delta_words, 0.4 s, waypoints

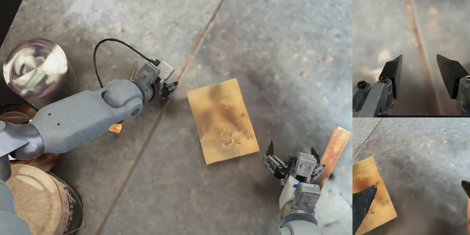R 291 1091 211, 14 57 81, 98 1 -18, 101. L -15 1276 451, 40 79 47, 77 0 -64, 43. Camera 1329, 0 97 25, 100 0 0

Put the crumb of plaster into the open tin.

L right 7 down 12 away 11 ccw 1 close 5
